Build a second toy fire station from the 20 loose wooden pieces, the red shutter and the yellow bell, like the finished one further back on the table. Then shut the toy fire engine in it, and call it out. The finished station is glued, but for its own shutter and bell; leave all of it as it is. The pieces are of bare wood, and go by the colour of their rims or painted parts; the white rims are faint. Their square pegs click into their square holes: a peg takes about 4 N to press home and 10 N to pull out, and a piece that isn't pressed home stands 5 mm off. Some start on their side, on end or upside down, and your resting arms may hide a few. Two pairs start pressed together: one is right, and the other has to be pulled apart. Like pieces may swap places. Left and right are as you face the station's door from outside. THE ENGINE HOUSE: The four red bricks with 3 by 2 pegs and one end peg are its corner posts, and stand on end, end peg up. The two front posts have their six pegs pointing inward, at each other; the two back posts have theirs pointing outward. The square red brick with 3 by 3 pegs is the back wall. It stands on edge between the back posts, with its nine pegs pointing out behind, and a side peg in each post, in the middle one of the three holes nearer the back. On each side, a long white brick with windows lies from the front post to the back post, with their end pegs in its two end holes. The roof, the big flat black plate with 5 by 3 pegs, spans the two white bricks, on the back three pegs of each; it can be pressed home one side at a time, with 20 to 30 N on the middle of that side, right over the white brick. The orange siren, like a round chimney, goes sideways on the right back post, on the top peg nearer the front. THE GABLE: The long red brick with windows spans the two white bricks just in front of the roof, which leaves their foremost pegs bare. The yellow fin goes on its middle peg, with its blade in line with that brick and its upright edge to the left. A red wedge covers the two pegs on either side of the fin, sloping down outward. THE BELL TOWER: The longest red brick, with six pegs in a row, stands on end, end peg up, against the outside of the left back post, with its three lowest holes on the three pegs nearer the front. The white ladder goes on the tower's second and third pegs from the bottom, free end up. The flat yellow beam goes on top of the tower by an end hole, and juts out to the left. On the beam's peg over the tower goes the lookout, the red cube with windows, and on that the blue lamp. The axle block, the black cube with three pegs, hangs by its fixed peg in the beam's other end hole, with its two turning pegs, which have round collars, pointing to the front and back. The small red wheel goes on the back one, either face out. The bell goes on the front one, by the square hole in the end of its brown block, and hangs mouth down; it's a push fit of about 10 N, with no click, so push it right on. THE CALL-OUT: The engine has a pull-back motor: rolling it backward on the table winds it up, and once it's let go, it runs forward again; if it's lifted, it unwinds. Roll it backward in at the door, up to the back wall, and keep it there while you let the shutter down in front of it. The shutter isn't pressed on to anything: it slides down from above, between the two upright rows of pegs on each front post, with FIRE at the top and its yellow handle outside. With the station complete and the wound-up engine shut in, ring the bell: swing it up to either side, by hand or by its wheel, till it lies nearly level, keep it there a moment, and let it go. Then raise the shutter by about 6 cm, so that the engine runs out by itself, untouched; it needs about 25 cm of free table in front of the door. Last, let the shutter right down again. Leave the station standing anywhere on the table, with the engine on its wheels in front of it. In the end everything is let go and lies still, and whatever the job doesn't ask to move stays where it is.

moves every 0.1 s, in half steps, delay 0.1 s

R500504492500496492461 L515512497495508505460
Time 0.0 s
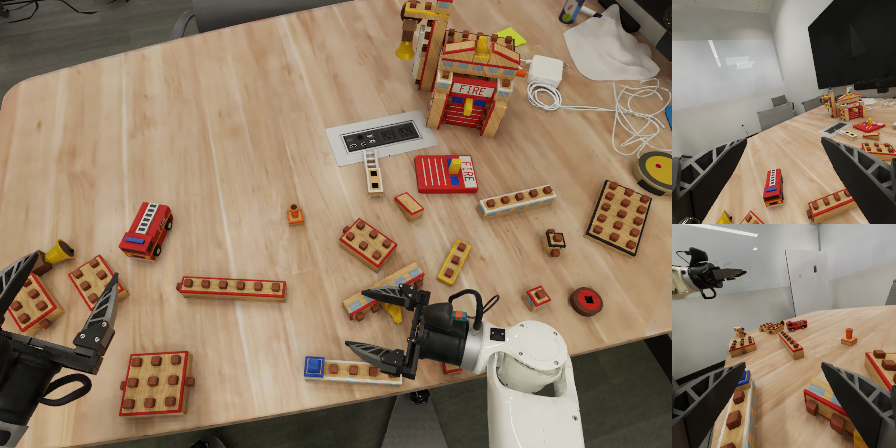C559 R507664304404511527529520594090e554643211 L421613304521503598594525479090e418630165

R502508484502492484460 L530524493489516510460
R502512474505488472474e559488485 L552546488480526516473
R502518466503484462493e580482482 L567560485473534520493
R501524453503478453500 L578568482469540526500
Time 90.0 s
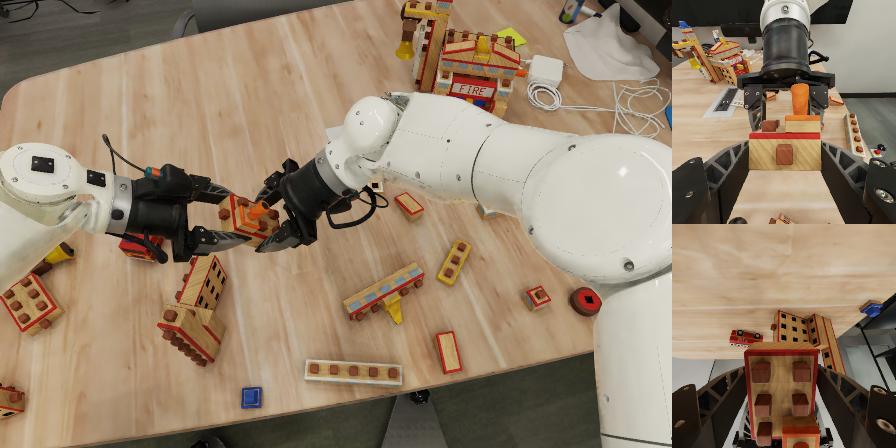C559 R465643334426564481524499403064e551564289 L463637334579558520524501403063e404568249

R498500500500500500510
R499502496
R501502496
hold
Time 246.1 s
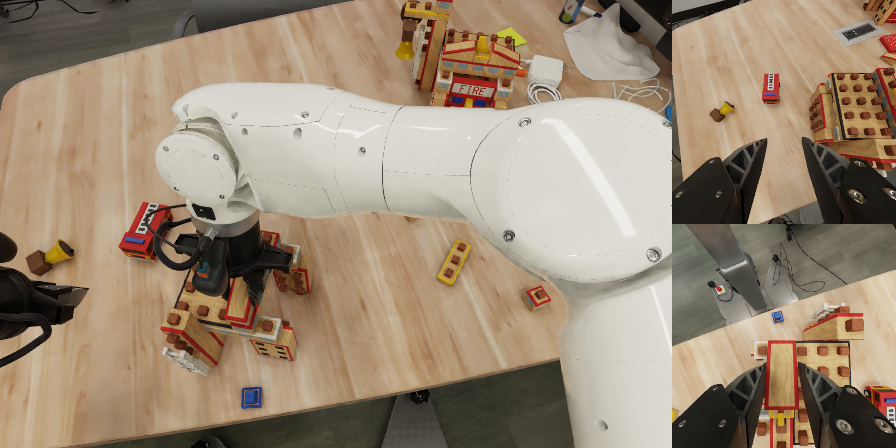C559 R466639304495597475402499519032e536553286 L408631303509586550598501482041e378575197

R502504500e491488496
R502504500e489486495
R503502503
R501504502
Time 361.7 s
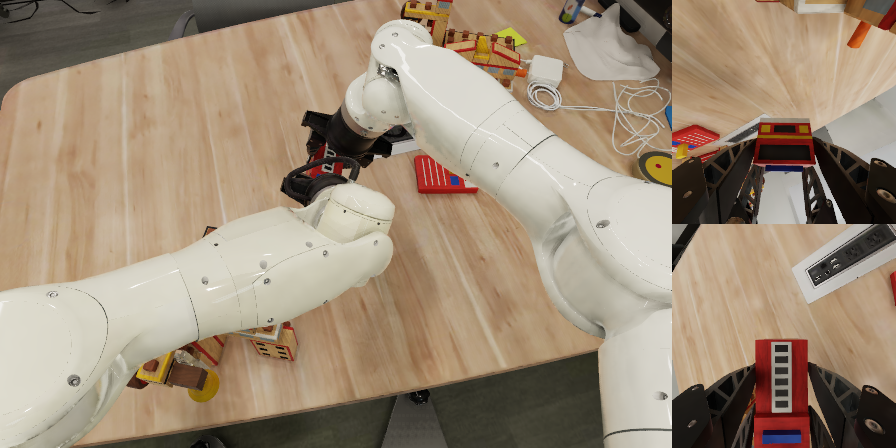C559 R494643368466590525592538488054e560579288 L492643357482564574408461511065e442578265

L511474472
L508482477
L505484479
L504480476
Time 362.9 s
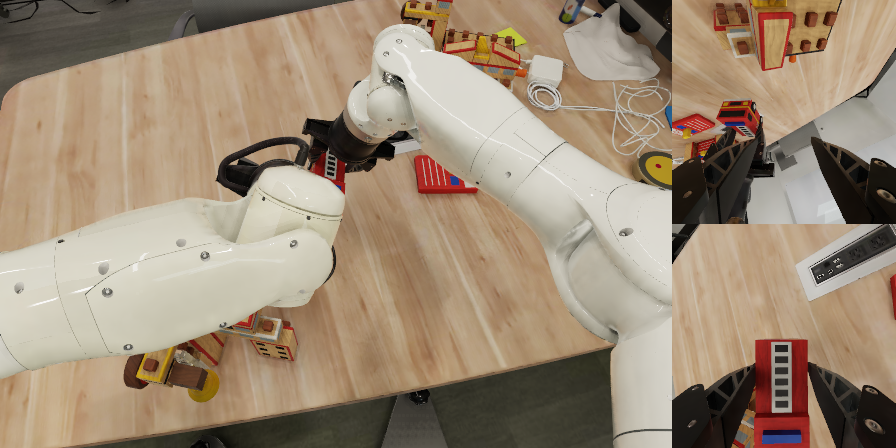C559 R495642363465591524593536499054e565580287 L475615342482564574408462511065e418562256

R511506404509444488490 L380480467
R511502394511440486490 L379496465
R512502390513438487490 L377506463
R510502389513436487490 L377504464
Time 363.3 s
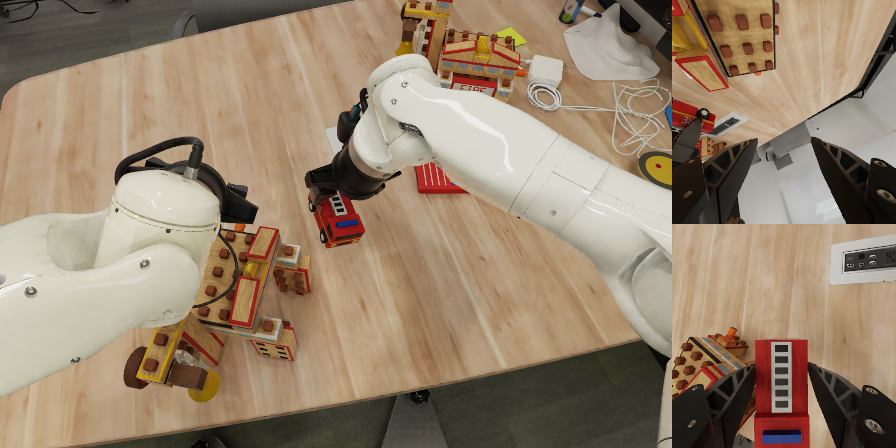C559 R497642343465592517588526539054e577578282 L451611336482564575408462511065e399559242

R510522399511436486490 L385504466
R507538409511436486490e523448489 L394502469e444528415
R517564422512438484490 L415502476e459526431
R514582431512438484490 L431504479
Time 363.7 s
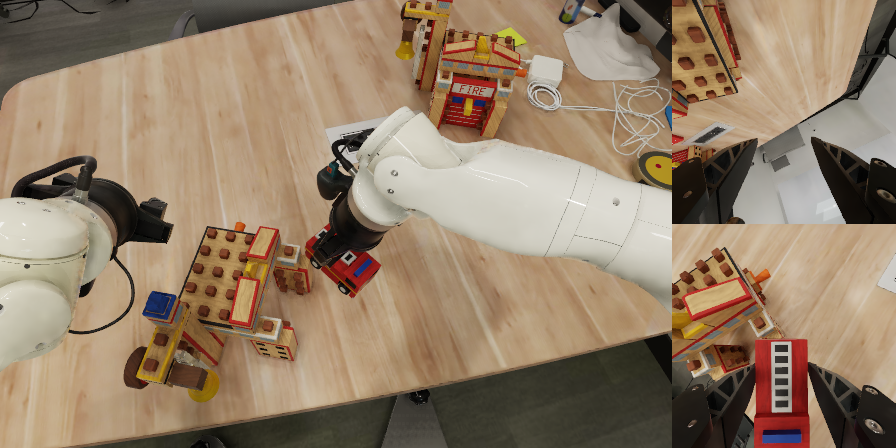C559 R498647324467594510562513578054e584574279 L429610330482564575408461511065e386562225

R512590433510442486490 L456504485
R507582436509446488490e486486509 L470504489
R507574454507462489490e478482513 L487504493
R511566472504476491490 L495502497
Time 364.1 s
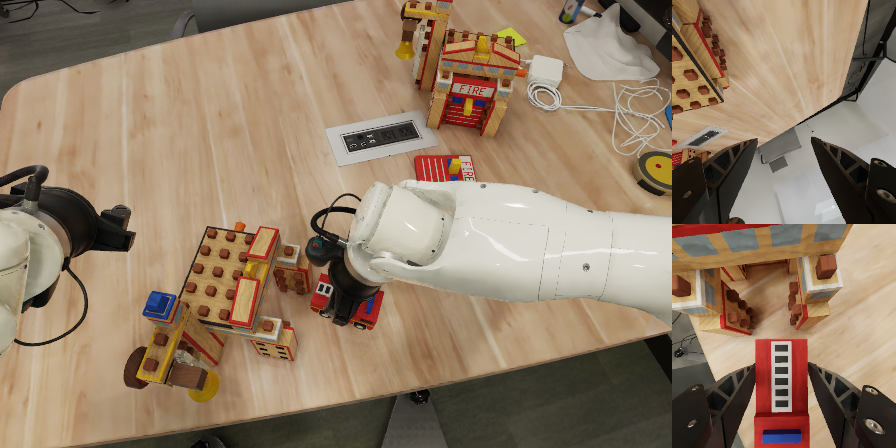C559 R500664312472596506527502596054e584574279 L420611328482564575408462511065e383564217

R508550485501488494490
R504538491
R500520498
R502510499e493492504 Le502490500
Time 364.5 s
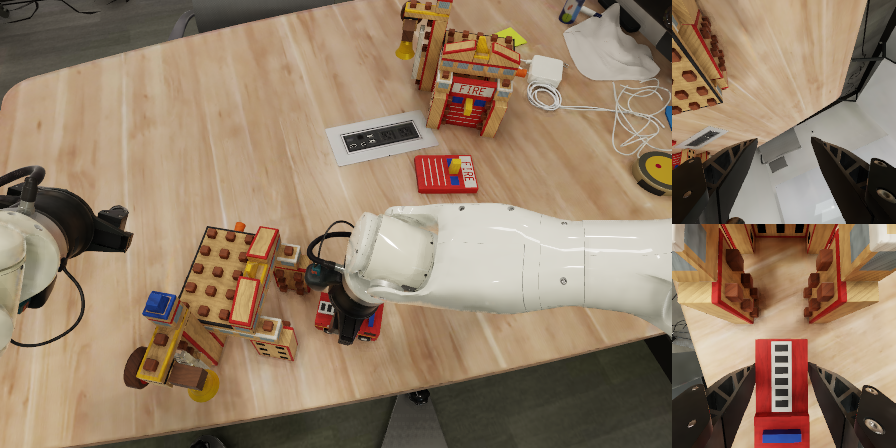C559 R500672309474597505519500598054e581574281 L420611328482564575408462510065e382564217

Re495490503 Le502490500
hold
hold
hold
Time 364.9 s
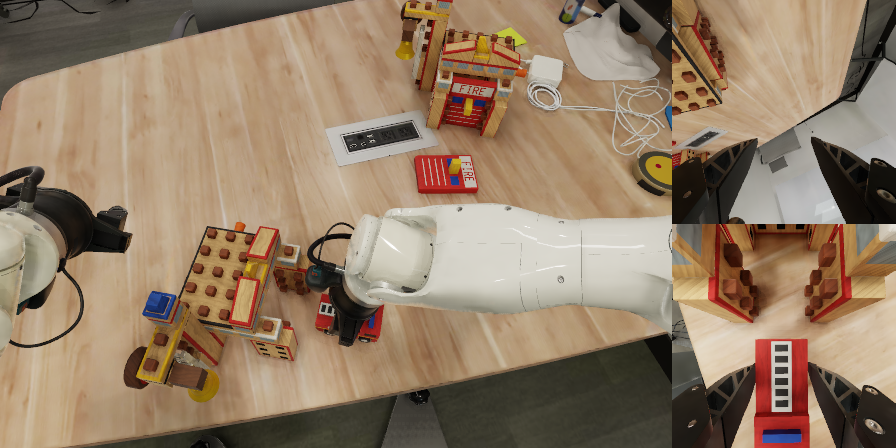C559 R501673309475597505519500598054e580574281 L419611328482564575408462511065e383563217

hold
hold
hold
hold
R502506500499498498490
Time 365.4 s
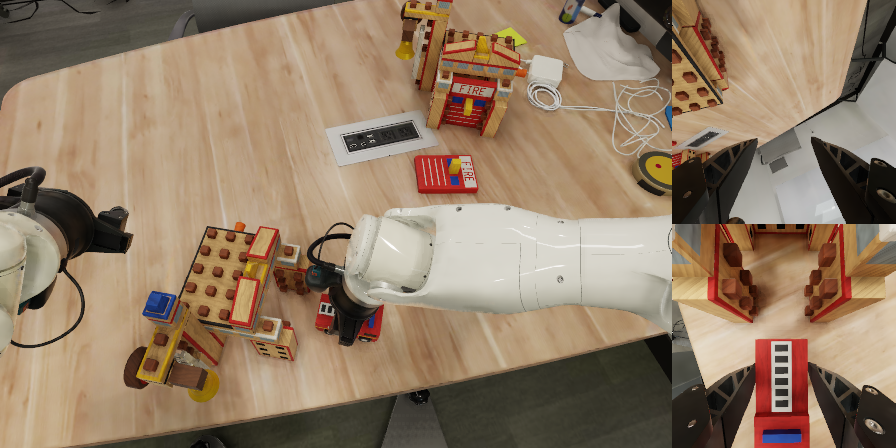C559 R501673309475597505519500598054e580574281 L420611328482564575408462511065e383563217

R502512500498498493490
R502516499498500493490
R500514498498502493490
R502514499e477482511
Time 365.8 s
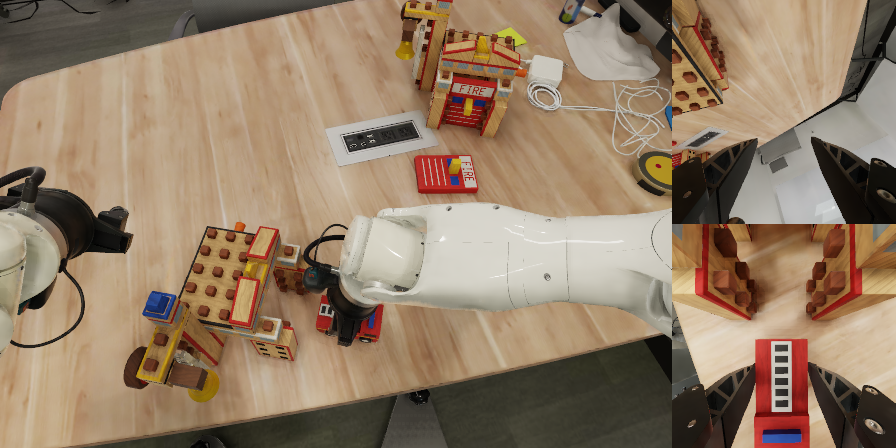C559 R501675309479598504519500598054e578574283 L420611328482564575408462511065e383563217

R498512500e479478509
R505508503
R501506502
hold
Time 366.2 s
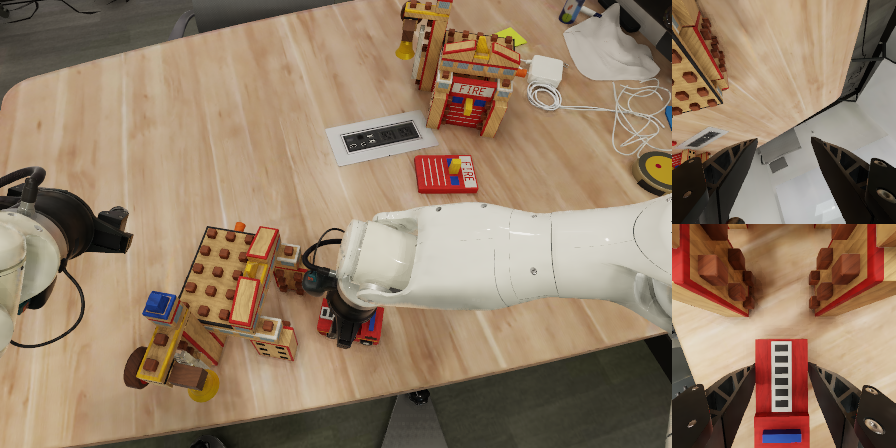C559 R501678309480598503519501598054e575572284 L420611328482564575408462511065e383563217

hold
hold
hold
R500500500500500502519
R500500500500500500519
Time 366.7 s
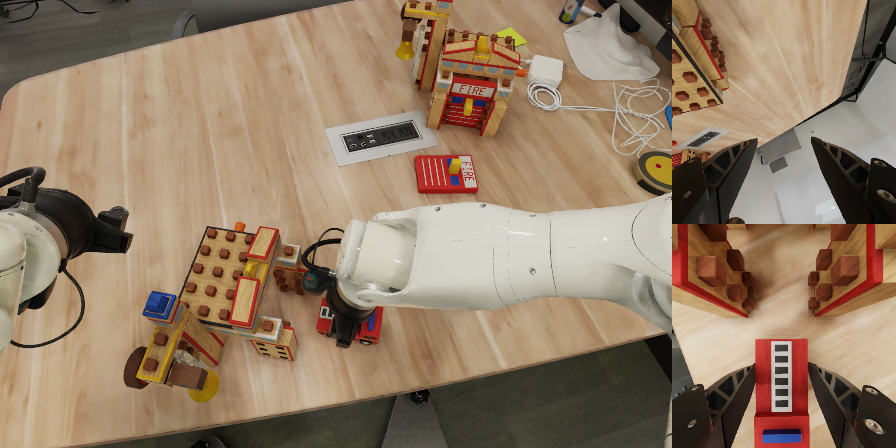C559 R501678309480598503519501598055e574572284 L420611328482564575408462511065e383563217

R502502499500500500516
hold
hold
hold
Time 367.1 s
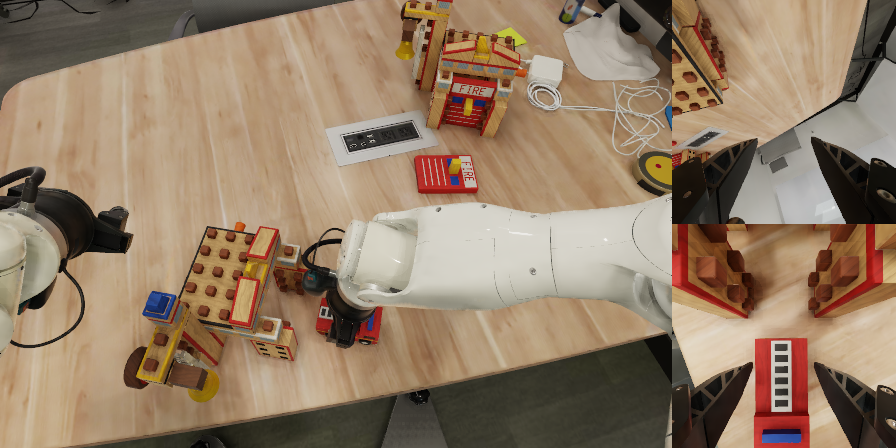C559 R501678309479598504519501598072e575572284 L420611328482564575408462511065e383563217

hold
R504486499
R506474499
R509454504
R513440505e517456488
R530448536507516506500e534464479
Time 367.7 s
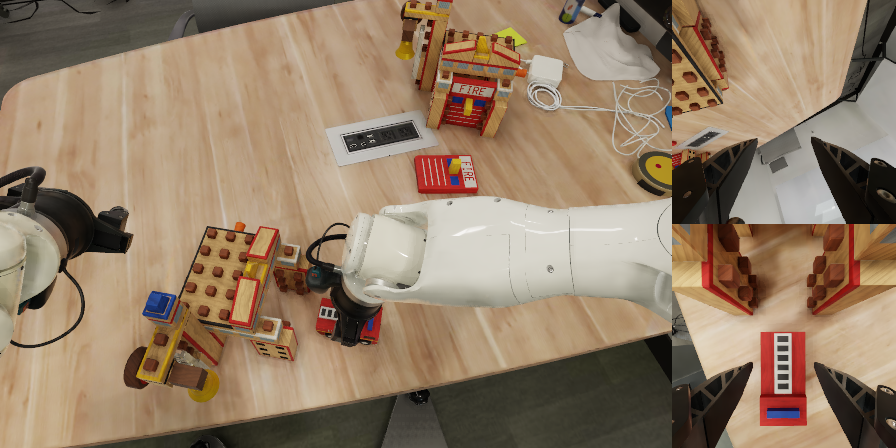C559 R503672308480598503519501598072e578569282 L420611328482564575408462511065e383563217

R550464565512532509500
R572484585516544512500
R573492598517548514500 Le502486500
R578498603517550514475 Le502486500
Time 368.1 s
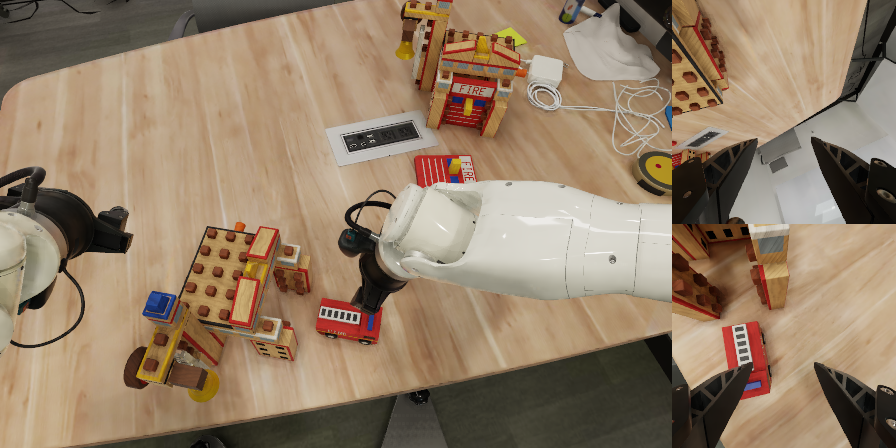C559 R514666322475595517542495591072e587566277 L420611328482564575408462511065e383563217

R578500603517550514475
R581500601517550514486
R581500601517550514500
R581498601517550514500
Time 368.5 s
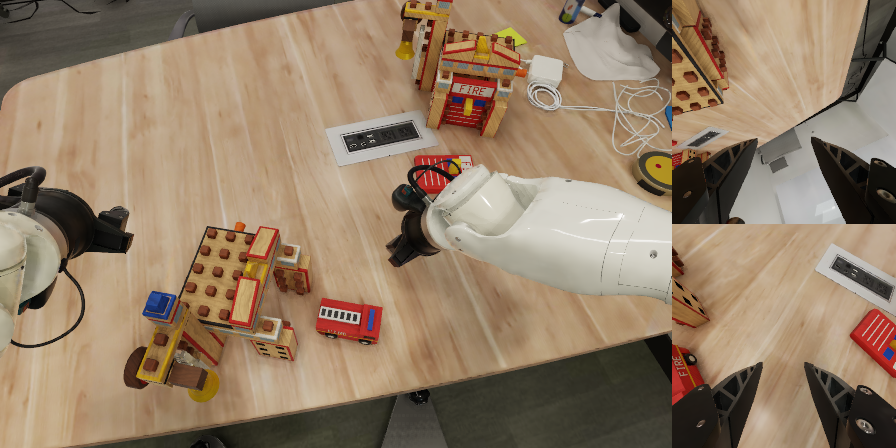C559 R530665344475589539572491569048e594570272 L420611328482564575408462511065e383561217

R583500602518550512500
R583500602520550513500e498536500
R579500601517550514500e490540506
R573502591515548516500
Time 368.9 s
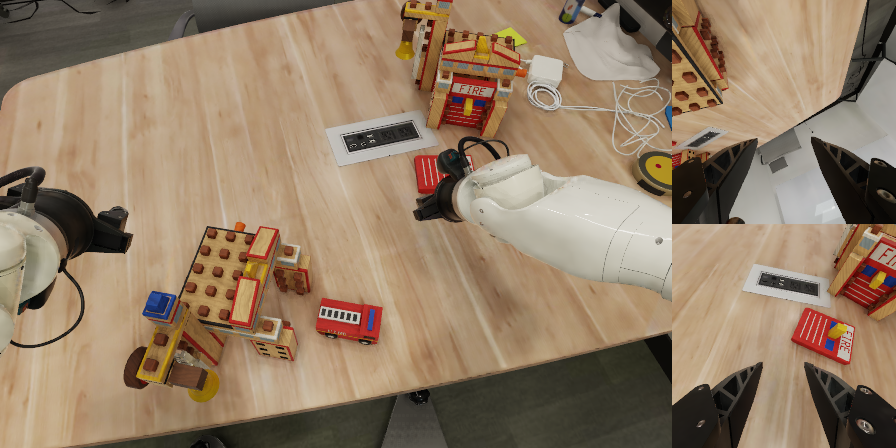C559 R547665365484580558593492537048e594576271 L419611328482564575408462511065e383561217

R567500588516544512500
R554502568512534509500 Le502488500
R542500555510526509500 Le502486500
R530500538507518506500
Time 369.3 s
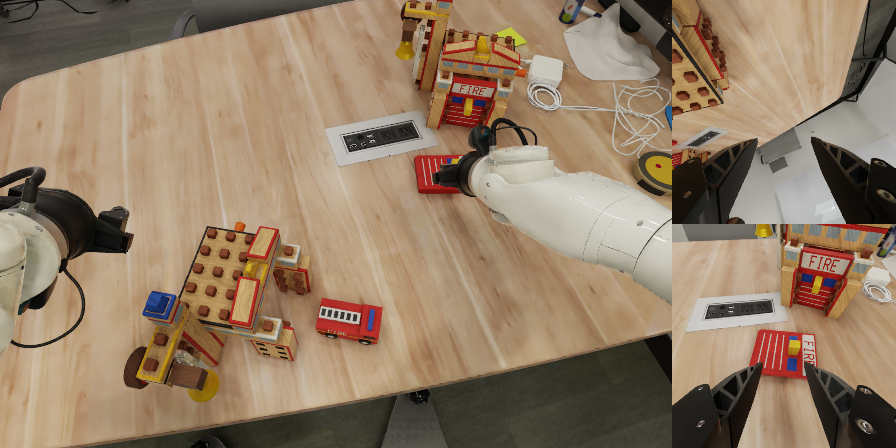C559 R559665381495573569600498508048e590581274 L420611328482564575408462511065e383560217

R521500525503512503500
R507500514502506500500
R501498506
hold
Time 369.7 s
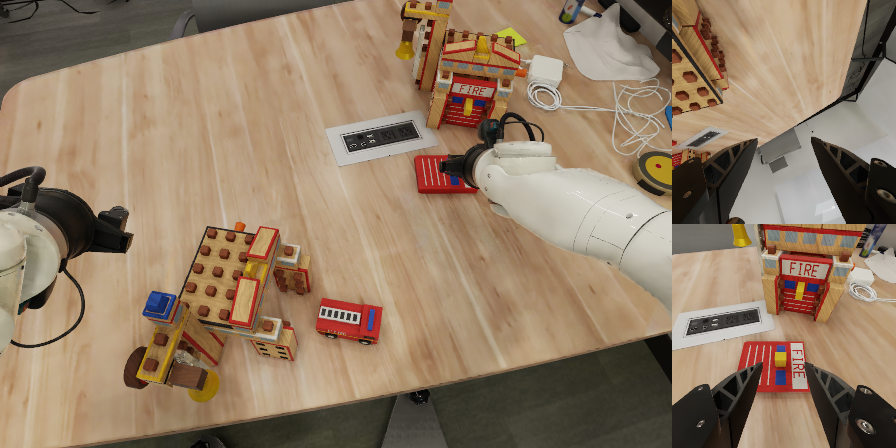C559 R563665386499571571600500501048e588582276 L420611328482564575408462511065e383560217

hold
hold
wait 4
R499514514
R498528526
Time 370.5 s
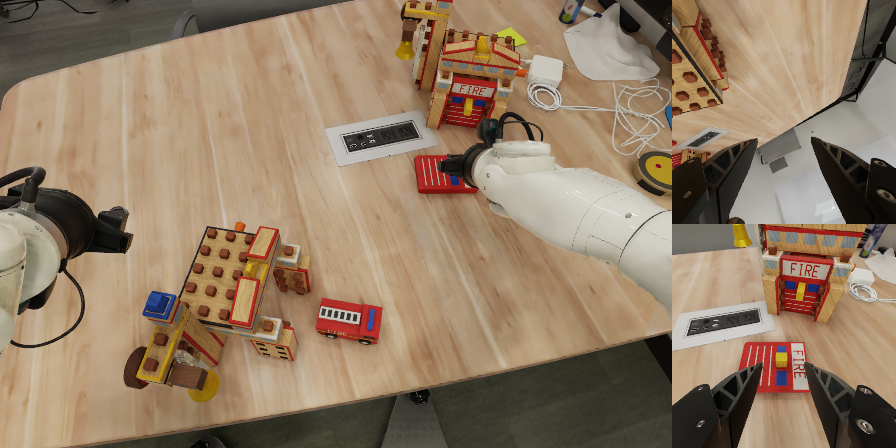C559 R563665387499571571600500501048e587583276 L420611328482564575408462511065e383559217

R497536530
R501536529
R503528523
R505522515
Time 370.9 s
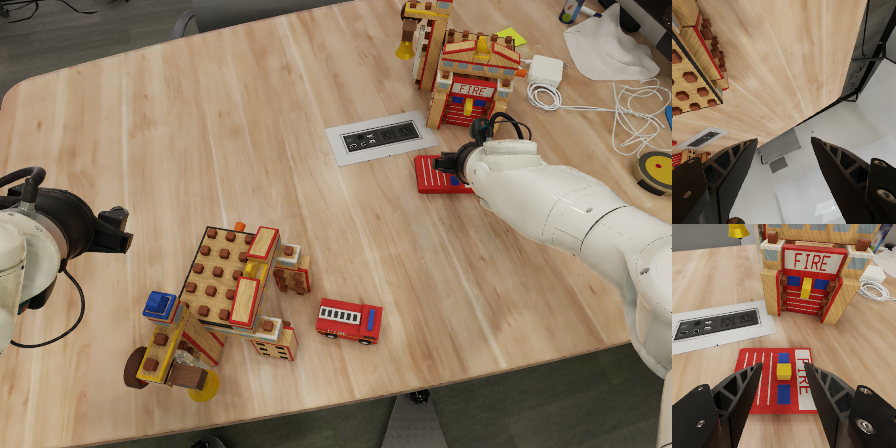C559 R562671393499570571600500501048e579588280 L420611328482564575408462511065e383559217

R504512509
R503508505
R501504502500500500460
R500504498500500500460
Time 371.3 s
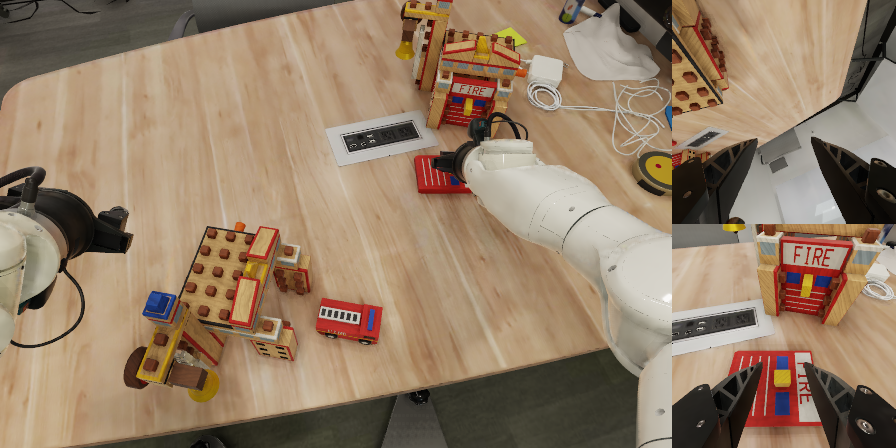C559 R562673395499570571600500501041e575590282 L420611328482564575408462511065e383559217

R500502498500500500468
R500502498500500500483
R500502498500500500483
R500502498500500500483
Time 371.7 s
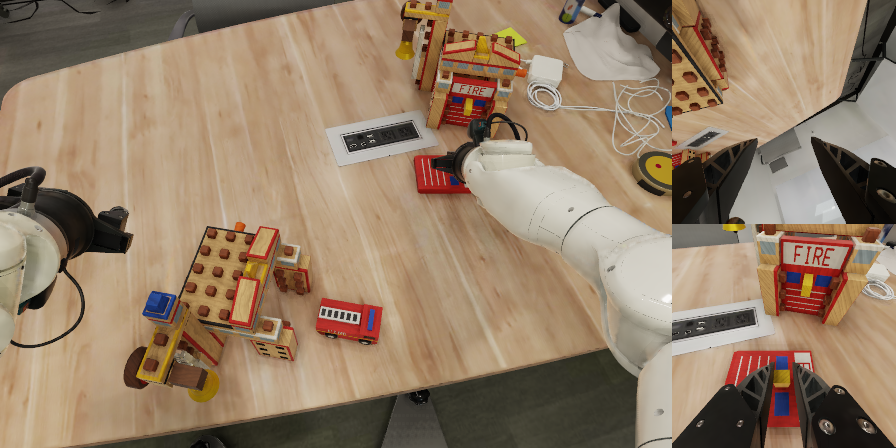C559 R562673395499570571600500501018e575590282 L420611328482564575408462511065e383559217

R500488498
R500476498
R501446502
R501422506
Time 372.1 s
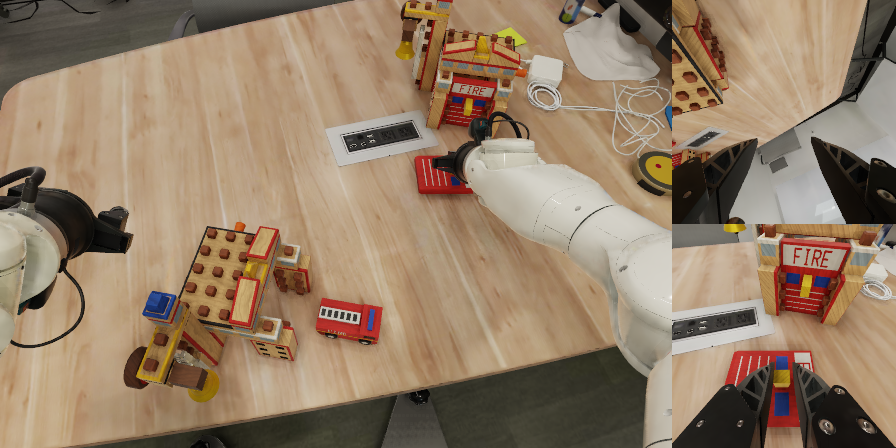C559 R562671394500571570600500501018e577588281 L420611328482564575408462511065e383559217

R498442508
R496474507
R498496501
hold
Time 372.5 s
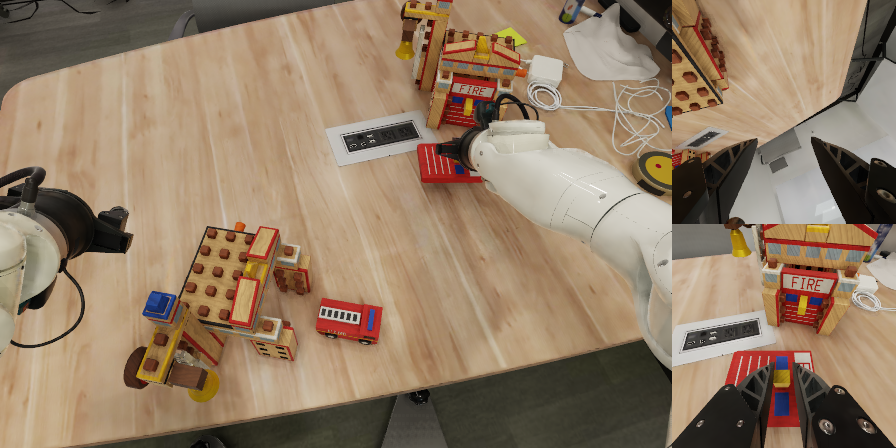C559 R562663394499570571600500501018e581584280 L420611328482564575408462511065e383559217

hold
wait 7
R493496488507492498490 L521506497495494495460
R487494478514484493490 L543510494492488490460
R478496456519472488490 L576514491490482483470
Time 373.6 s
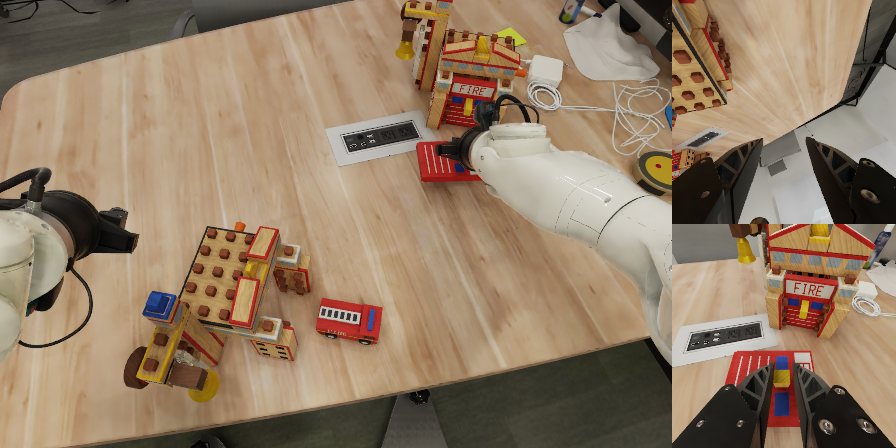C559 R562661394498567574600498504018e584583278 L422612327481567572407465508041e385558220

R468492443524462485490 L597520488485476478489
R463490430529456480490 L620524488481472475500
R456488424536452480490 L631524486480466471500
R455490419536450480490 L637526485480466471500e581500593
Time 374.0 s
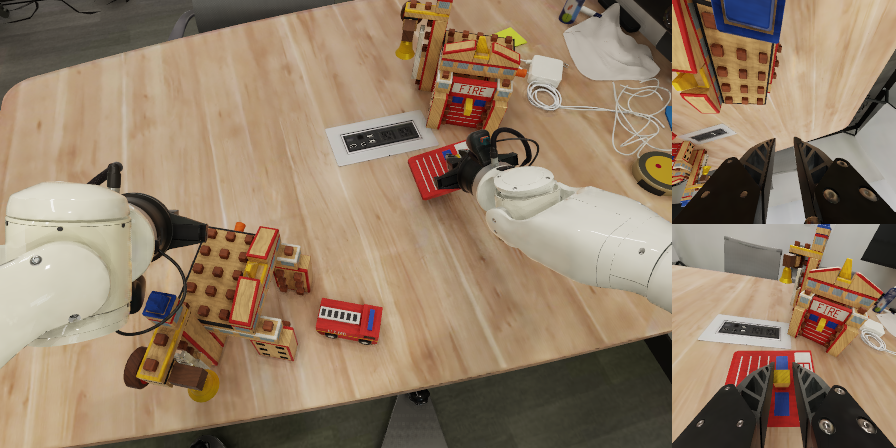C559 R555657383483550585594482530018e595581270 L443617323481578559402482492021e395555235

R460494418534450479490 L637526485480466471500e585504584
R462494419534452479490 L637530485479466468500
R464494419534452477490e530510462 L635528485479466468500
R461492421534452477490e525510465 L633528484479464468500
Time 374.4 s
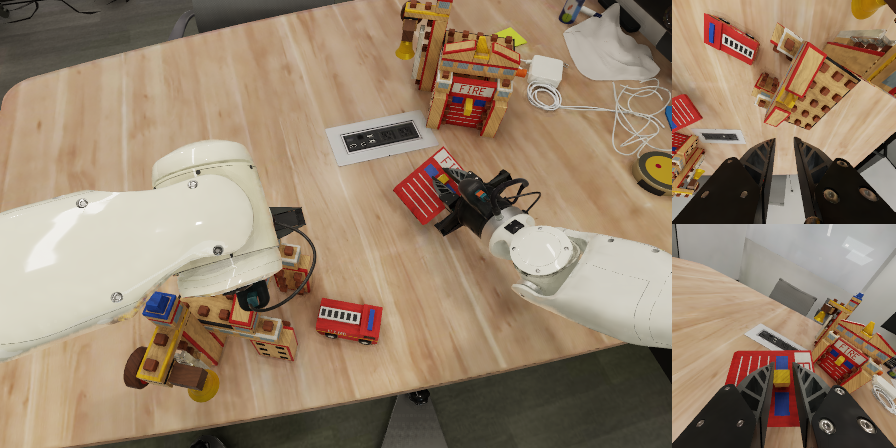C559 R545654367457531585573456553018e602580262 L471623320487590542406501467021e412556252

R463490423536452480490 L635528485479464468500e594506545
R461488423536452480490 L627526485480466471500e587502533
R467492424536452478490 L609520491483470475500
R465490424536452478490 L591520491487476478500
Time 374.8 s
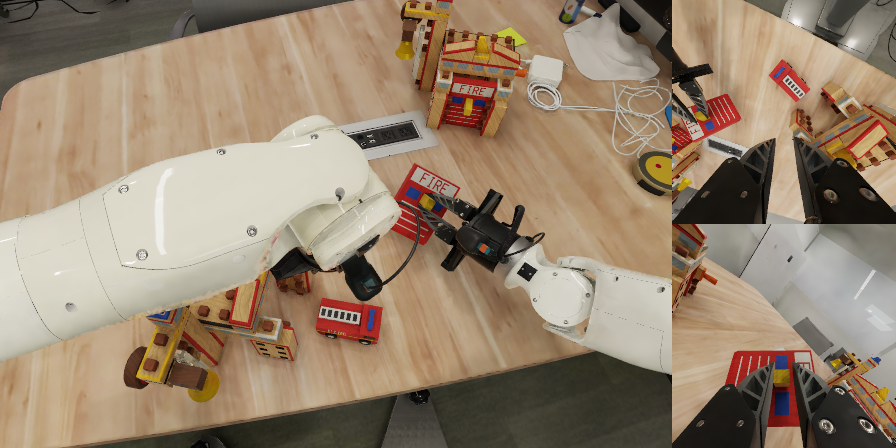C559 R536650350431517570542431559018e606581257 L498628316499597526419514443021e430558261

R466490426536454478490 L576518491488480483500
R466488426536452480490 L553512494491486487500e535498506
R466486428538452480490 L536506496494492490500e524488502
R465484432538452478490 L509500504
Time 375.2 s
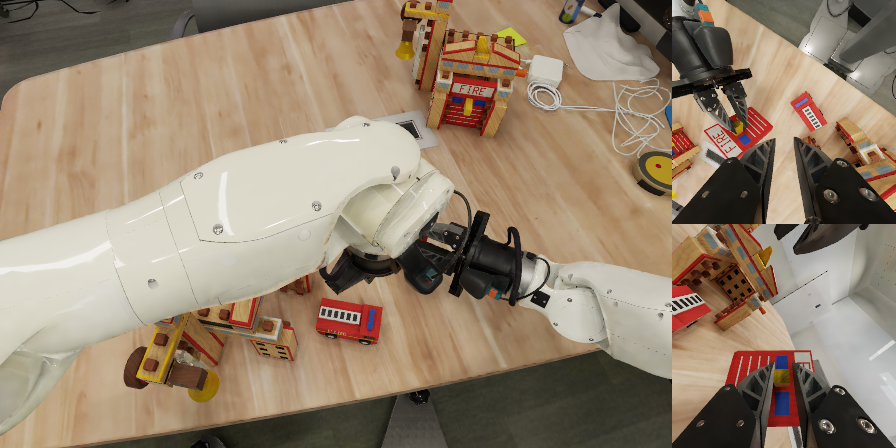C559 R528648334412514545509412546018e607580255 L513631314508598518429518432021e439561264

R461482431538452480490 L501502502
R464478436535456482490
R467482441533460483490e507500489
R472482454528468488490e504502491 Le505480497
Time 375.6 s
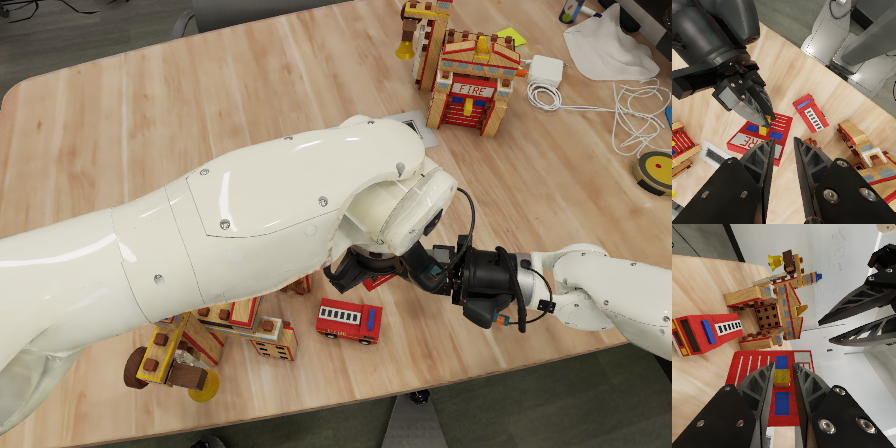C559 R521645319404520517483403519018e608579254 L513631314508598518429518432021e440560264

R476488461521474491490 Le507478496
R484492472514482495490 L495498503
R490490483509488498490
R496496493505494497490
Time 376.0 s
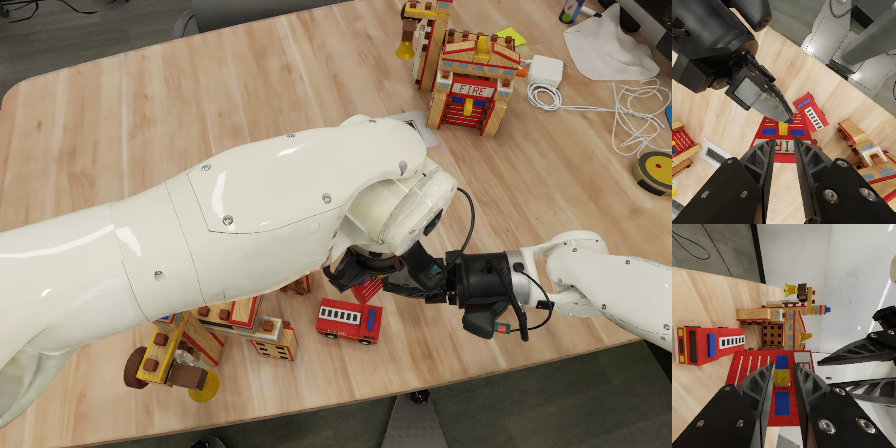C559 R517643311403525503475403503018e609579253 L513631314508598518429518432021e440558263

R498496501
hold
hold
hold
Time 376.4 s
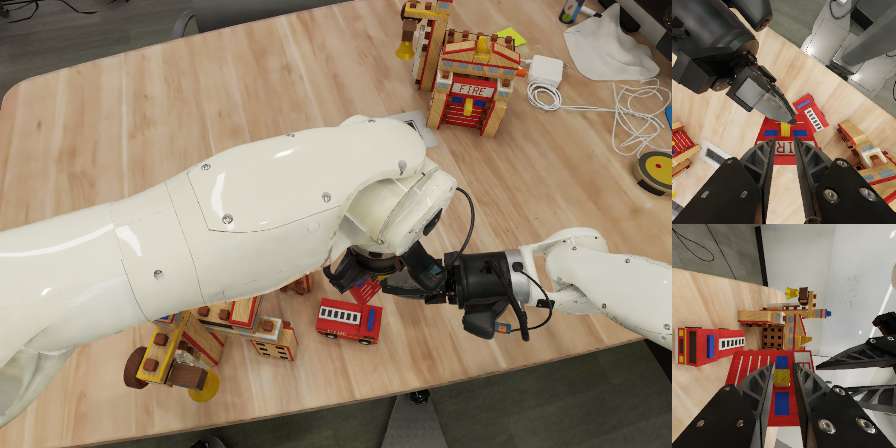C559 R517642311403526501474403501018e609579253 L513631314508598518430518431021e440558263

hold
hold
L500514502
L499528504502498500500
L501546506
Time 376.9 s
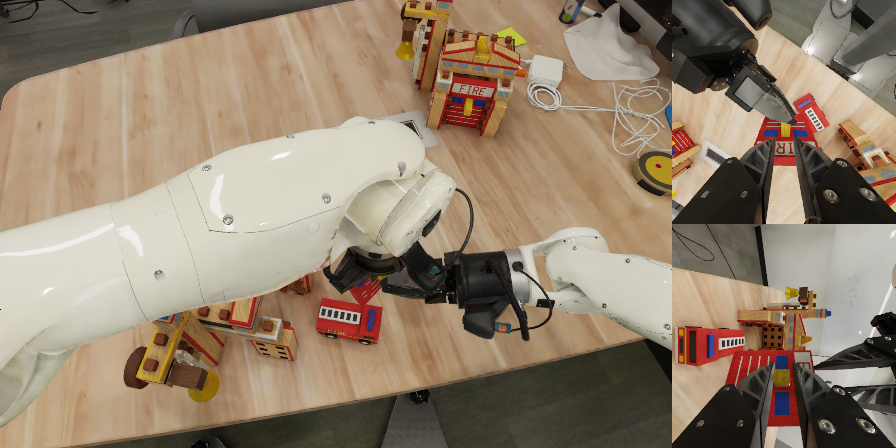C559 R517642311403526502474403501018e609579253 L513633315508598519430519431021e440558263

L503554505
L501548506
L501538506
L501526504
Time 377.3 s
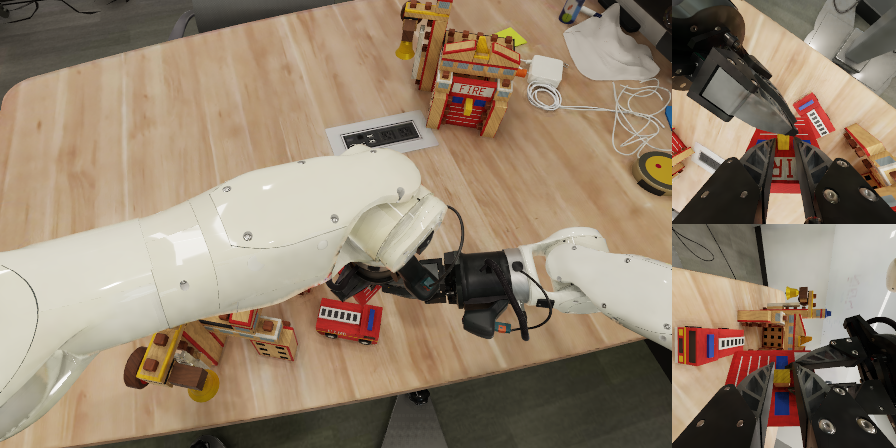C559 R517642311403526502474403501018e609579253 L513642316508598519430519431021e442562264

L501520502
L501512502
L501510502
L501506502500500500479
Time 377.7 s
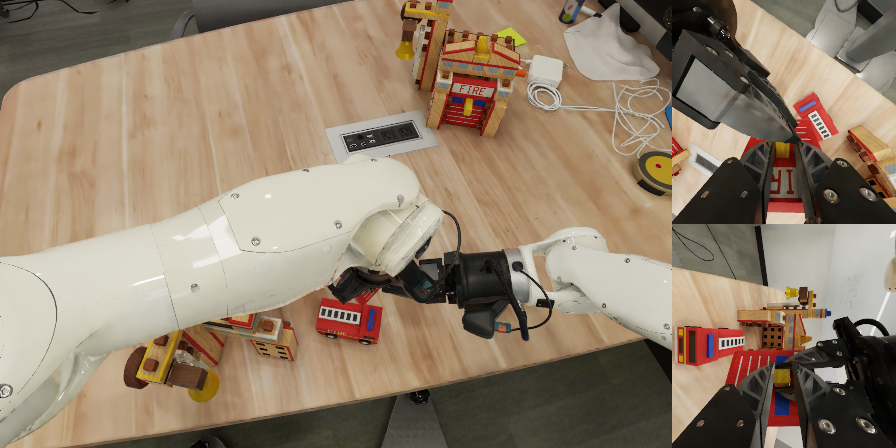C559 R517642311403526502474403501018e609579253 L514645316508598519430519431021e442564265

L500504500500500500479
L498502500500500500487
L498502500500500500487
L498502500500500500487
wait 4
R500500500500502502514
R500500500500502502512
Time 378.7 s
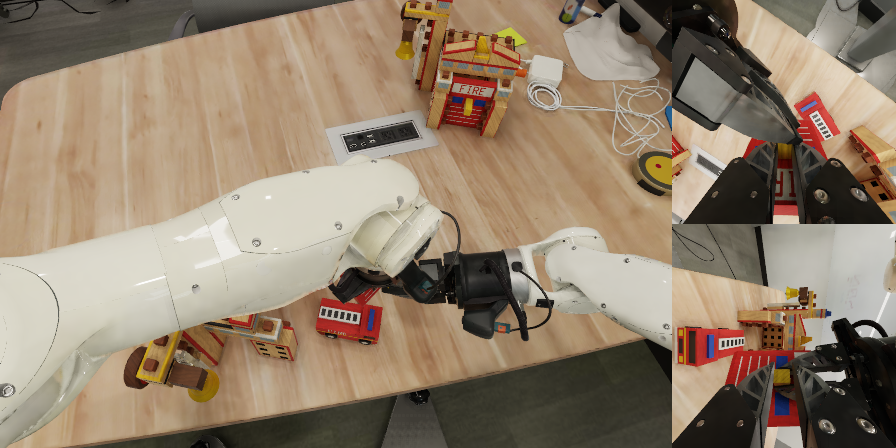C559 R517642311403526502474403501019e609579253 L514645317508598519430520431014e442565265

R500500498500500500510
R501502496 L504498501
L504498501
hold
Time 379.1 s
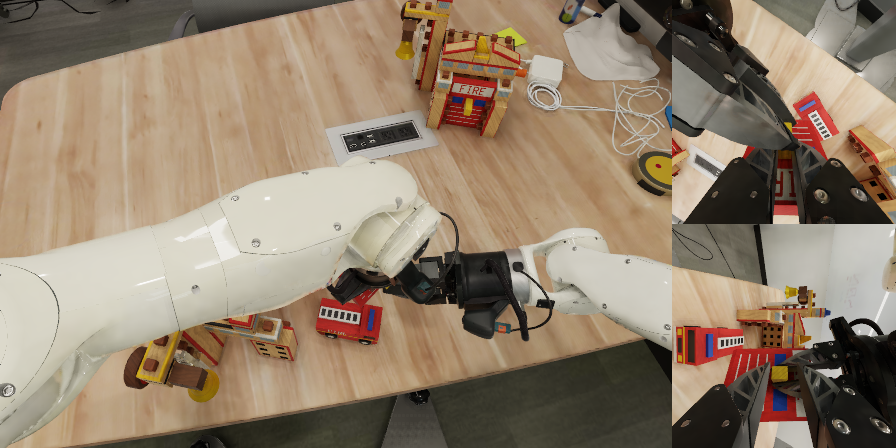C559 R517642311403525502475403501029e609579253 L513646316508598519430519431014e442565265

R519496498
R537492499
R538490503 L486488499499492504490
R528492503 L470480497498482508490
R529492501 L448466496497472512490
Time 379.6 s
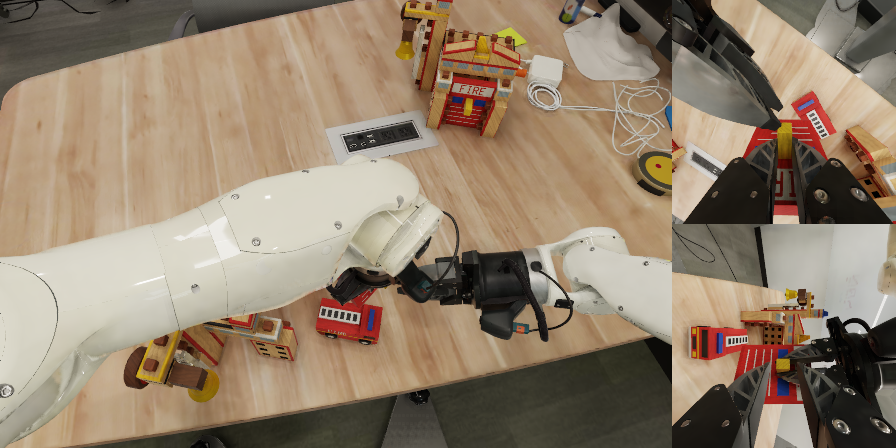C559 R523641310403526502474403501029e610578250 L512645316505598519433517428014e442564264

R533492502 L432458492495466513490
R533500502487506501500 L417448493494458517490
R533510500477510503500 L409446493495454519490
R518532494465512502500 L413448496495456519490
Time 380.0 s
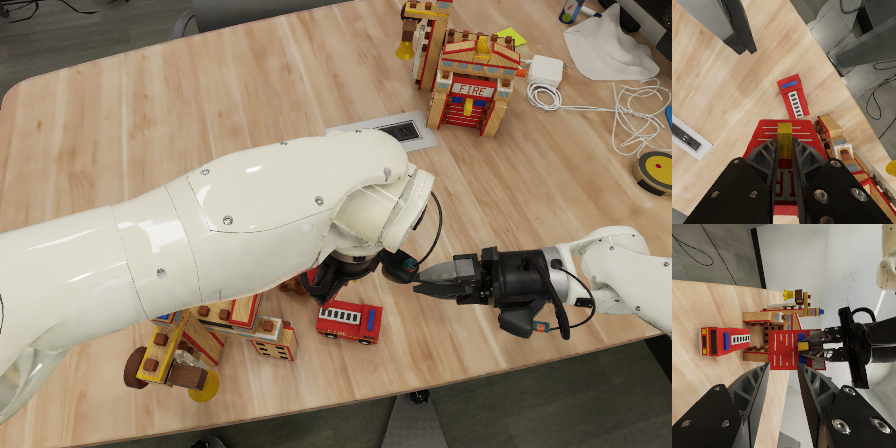C559 R529640311403525503476403507029e611577248 L497636314490599514454508412014e440557263

R502546492456516502500 L417452495496460518490e503440480
R491554487448518504500 L437478497497468514490e508452483
R491560487439520504500 L448500502499476512490
R489564485437520506500 L472518497499488506490
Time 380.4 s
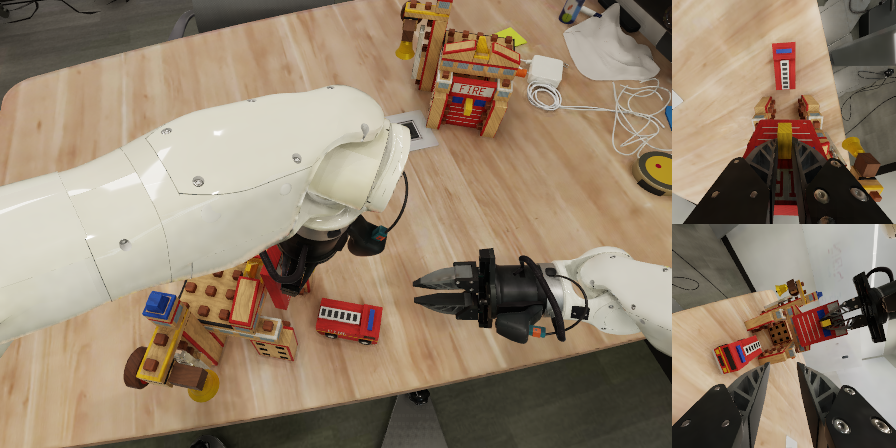C559 R529648310403523507482411542029e610579250 L483629313477597506478501402014e440548260

R489564485439522506500 L488520499
R491566486439522504500 L494516499e515484495
R491564486439520504500 L496508499e520474493
R489562487439520504500 L493496504
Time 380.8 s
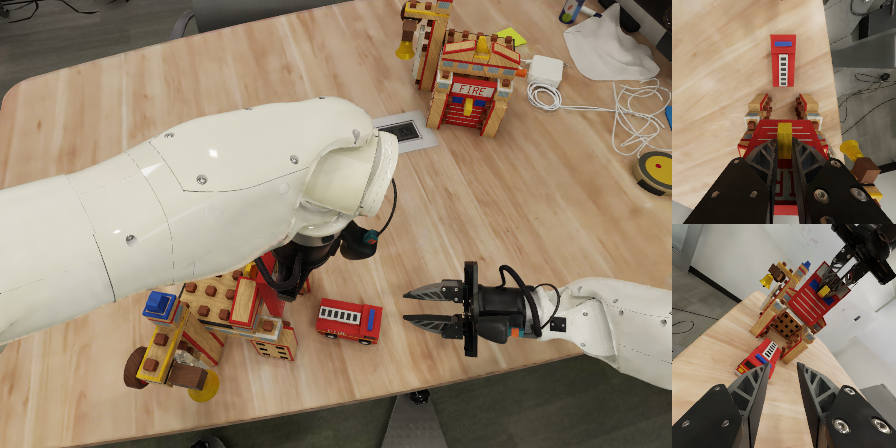C559 R527661308404523513496439579029e607582256 L481632312476597504481500402014e441547260

R489562487439520504500e481526520 L496498501
R491558487446518504500e485530513
R493552488450518504500 Le516484494
R492542492458514504500 Le518480492
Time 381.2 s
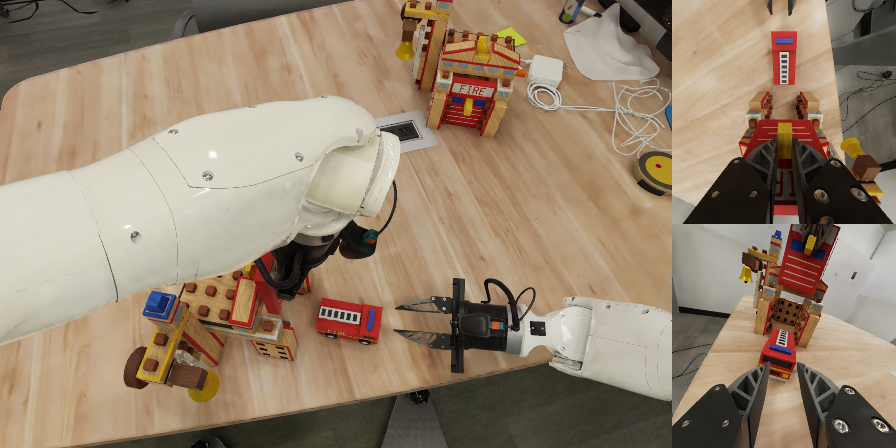C559 R525672306405526516510477597029e603586260 L481632312476597504481500402014e442545259

R494538490467510502500 L495498503
R498528493477508501500e499520494
R499518494485506501500e505518487
R502506500494504501500 Le514488495
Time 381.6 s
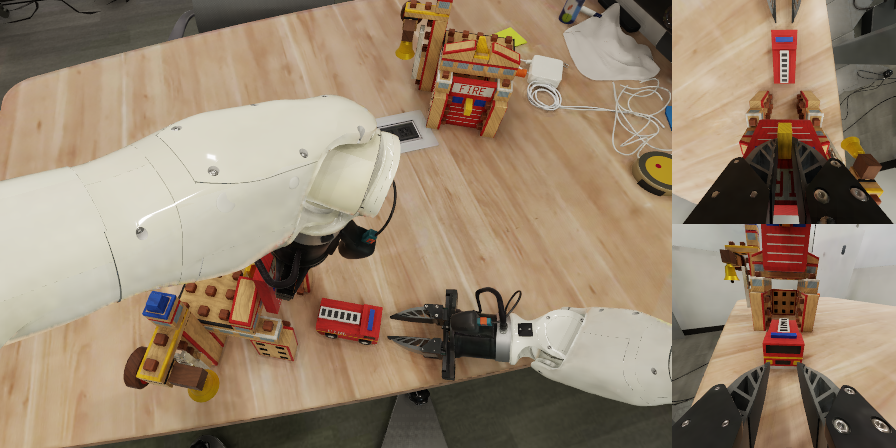C559 R523679304406528517518499598029e601590262 L480632312475597505481500402014e444543258

Le514488495
L498498501
hold
hold
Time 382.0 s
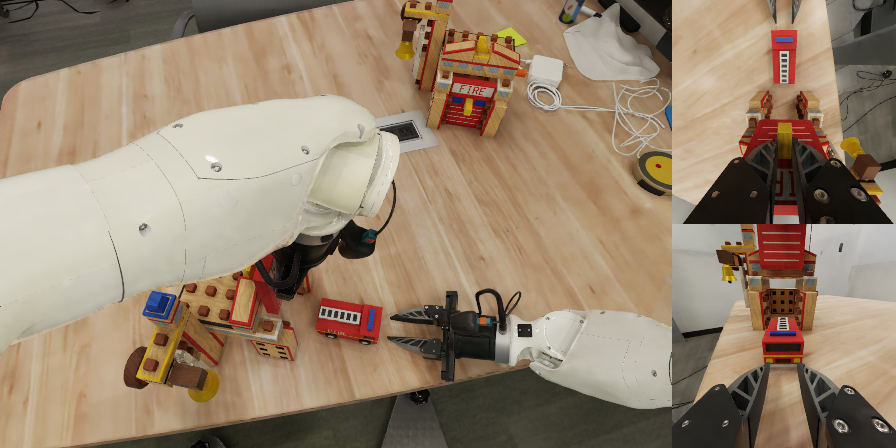C559 R523679304406528518518500598029e601590261 L480632312475597505481500402014e445541258

hold
hold
hold
hold
